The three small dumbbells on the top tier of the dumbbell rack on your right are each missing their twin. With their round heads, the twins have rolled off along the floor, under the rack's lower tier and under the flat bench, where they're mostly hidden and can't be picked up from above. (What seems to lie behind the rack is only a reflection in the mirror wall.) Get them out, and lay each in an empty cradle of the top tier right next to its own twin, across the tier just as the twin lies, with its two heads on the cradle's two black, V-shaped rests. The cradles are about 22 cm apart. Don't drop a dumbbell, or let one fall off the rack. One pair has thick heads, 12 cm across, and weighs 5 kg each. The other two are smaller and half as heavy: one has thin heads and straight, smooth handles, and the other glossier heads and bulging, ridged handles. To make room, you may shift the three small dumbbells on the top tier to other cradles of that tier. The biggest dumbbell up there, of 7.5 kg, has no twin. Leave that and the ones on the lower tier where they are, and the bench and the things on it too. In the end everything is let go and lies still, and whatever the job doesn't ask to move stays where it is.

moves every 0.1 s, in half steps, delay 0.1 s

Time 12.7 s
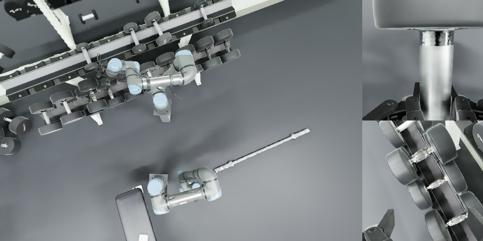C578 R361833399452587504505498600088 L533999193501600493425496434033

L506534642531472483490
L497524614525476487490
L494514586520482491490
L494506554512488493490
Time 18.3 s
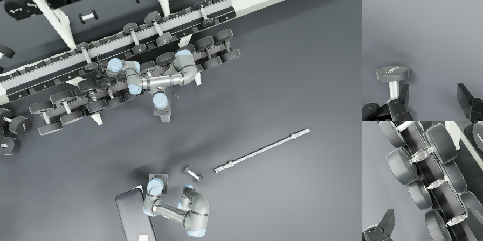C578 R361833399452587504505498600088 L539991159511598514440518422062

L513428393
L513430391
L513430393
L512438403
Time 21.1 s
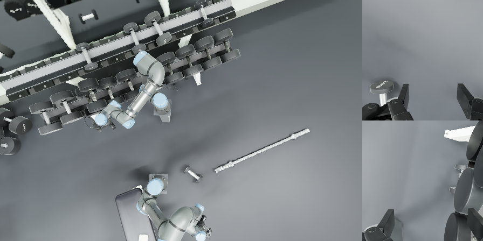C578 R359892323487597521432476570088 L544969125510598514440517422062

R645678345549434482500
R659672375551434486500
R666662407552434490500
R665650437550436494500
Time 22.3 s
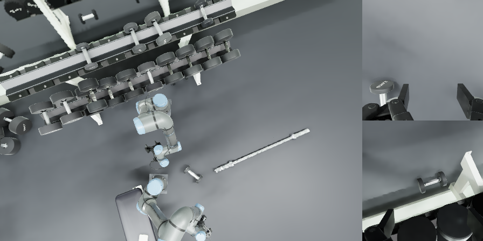C578 R427958297447560559416468457088 L544969125510598514440517422062

R510510508504494502500
R502502502
hold
hold
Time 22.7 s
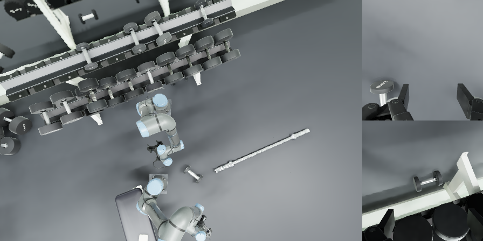C578 R428959298445559559417468454088 L544969125510598514440517422062

hold
R511512485498498498500
R544542444493496488500
R593584384485490477500
R645626332478484463500
R689656298472478455500
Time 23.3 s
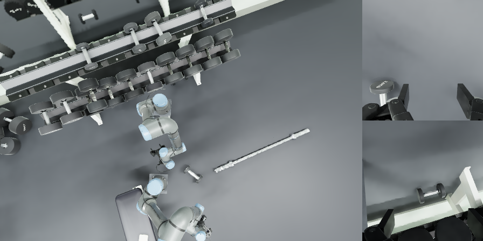C578 R442972280450570551416474452088 L544969125510598514440517422062

R632608364481484469500
R654616359478480465500
R693634343474472457500
R670618362478476463500
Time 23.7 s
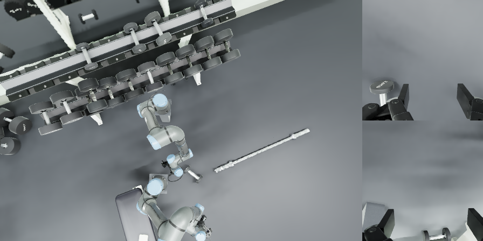C578 R474996249465588532418488444088 L544969125510598514440517422062

R671610382478474465500
R691616382474470459500
R670600398478474465500
R649584425483476469500
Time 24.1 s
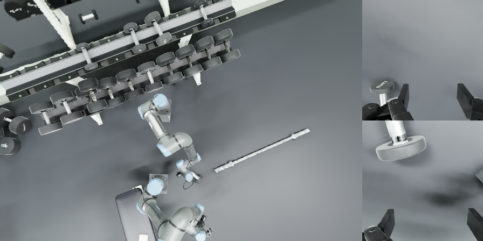C578 R507999228483598513428497431088 L544969125510598514440517422062

R645574436483476471500
R667586431477470467500
R603552465485482481500
R544524488494492492500
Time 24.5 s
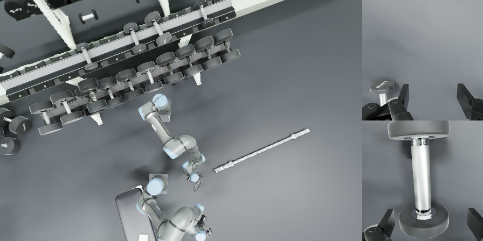C578 R531999217499600500438500421088 L544969125510598514440517422062

R510506498
hold
hold
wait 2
R502514502500500500470
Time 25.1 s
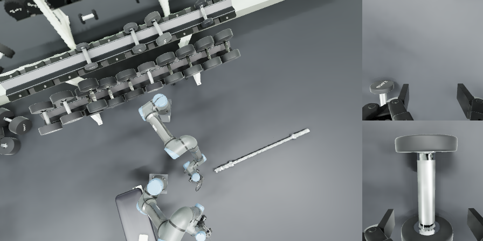C578 R532999217500600500439500421088 L544969125510598514440517422062

R502526500500500500470
R504534500500500498471
R504532500500500498488
R502532500
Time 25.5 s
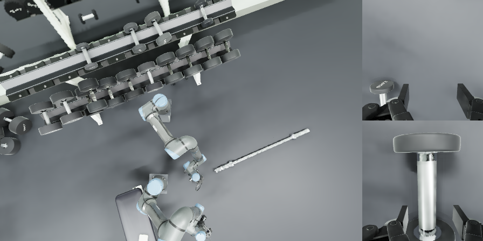C578 R533999217500600500439500421058 L544969125510598514440517422062

R502532500
R502532500
R502530500
R502532500500500500494
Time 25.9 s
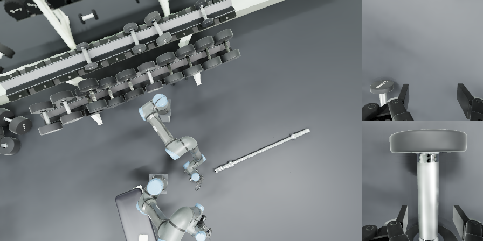C578 R533999217500600500439500421058 L544969125510598514440517422062

R502532500500500500494
R502534500500500500494
R502532500
R502532500
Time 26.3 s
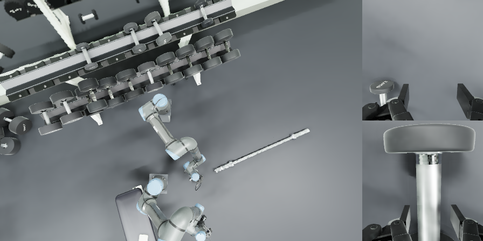C578 R533999217500600500439500421052 L544969125510598514440517422062

R502530502
R502528500
R502522500
R502520500500500500494
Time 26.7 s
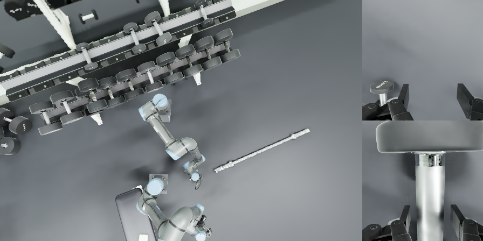C578 R533999217500600500439500421052 L544969125510598514440517422062

R500518502500500500494
R500520502500500500494
R502514500
R502508500500500500491
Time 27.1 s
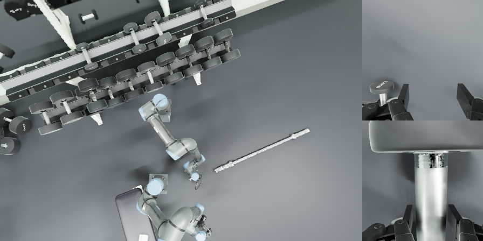C578 R533999217500600500439500421047 L544969125510598514440517422062

R502500500500500500491
R500498502500500500480
R500496502500500500488
R502494500500500500463
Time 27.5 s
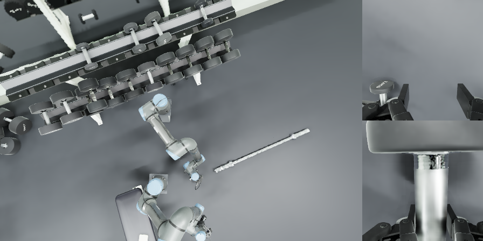C578 R533999217500600500439500421034 L544969125510598514440517422062

R500492500500500500467
R502490498500500500467
R502488498500500500467
R504482494
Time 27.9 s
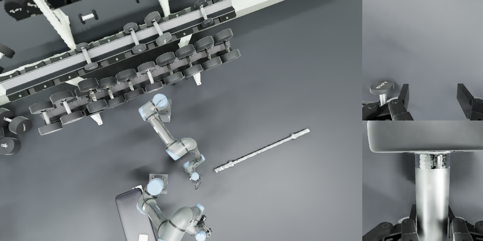C578 R533999218500600501439501421034 L544969125510598514440517422062

R506474494
R508462490
R508456490
R508466490
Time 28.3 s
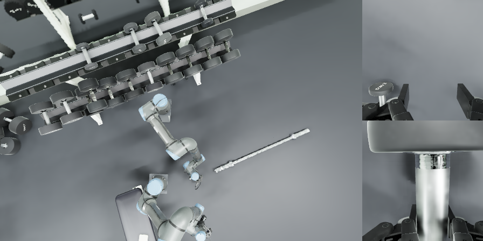C578 R532999218499600501439501421034 L544969125510598514440517422062

R508478492
R508488490
R508488490
R508488490
R508488490
R508488490
R508488490
R502474494
R496464498
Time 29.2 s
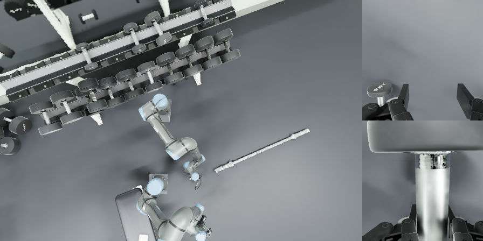C578 R532999218500600501439501421034 L544969125510598514440517422062

R478448511498504498490
R465444518498508498490
R445434532498512498490
R437428535498512498490
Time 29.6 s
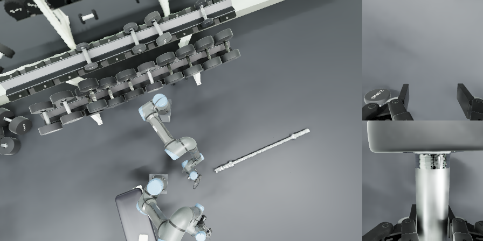C578 R526999222500600501436501423034 L544969125510598514440517422062

R424422545498514498490
R418422548498516498490
R414422552498518496490
R414422552498518496490
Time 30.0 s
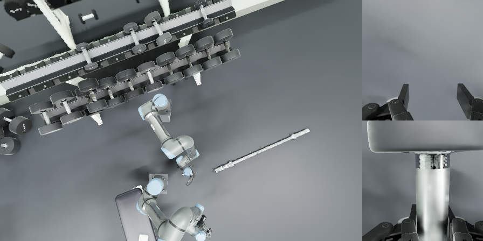C578 R510999232501600501429501430034 L544969125510598514440517422062

R410424554500518496490
R410424554500518498490
R408426552498520498490
R410426552498522496490
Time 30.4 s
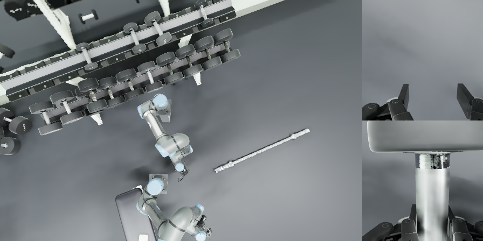C578 R494999242502600501421502439034 L544969125510598514440517422062

R408428554498524496490
R408428554498524496490
R408428554498526496490
R406428552498528496490
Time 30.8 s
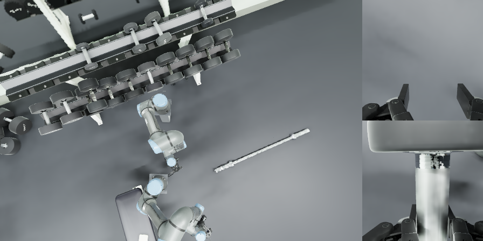C578 R476999253504600499413503452034 L544969125510598514440517422062

R408428552498530494490
R406430552498532496490
R406430552498532494490
R406430552498534496490
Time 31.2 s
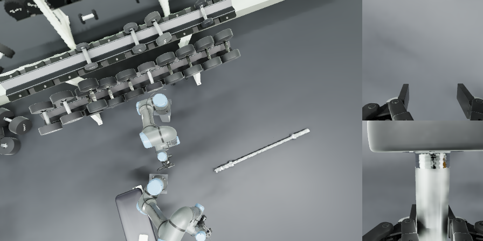C578 R458990263506600498405505470034 L544969125510598514440517422062

R406428552498534494490
R406428552496536496490
R404430552496536494490
R404432552496536496490
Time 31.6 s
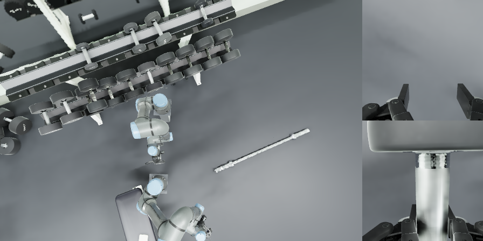C578 R441977273508600495401508492034 L544969125510598514440517422062

R404430550496534494490
R404430552496534496490
R404430552496532496490
R404432554498532496490
